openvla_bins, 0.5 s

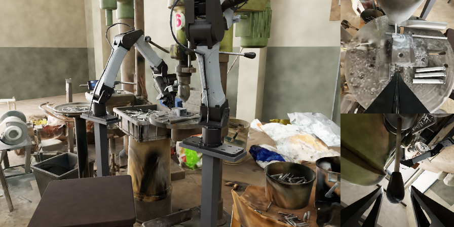R 128 -396 1061, -63 2 77, -48 77 -42, 58. L 16 -27 1422, 42 84 -36, -77 11 -63, 0. Camera 486, 0 -97 -22

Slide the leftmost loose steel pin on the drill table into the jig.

128 128 128 128 128 128 153 134 129 121 126 128 129 0
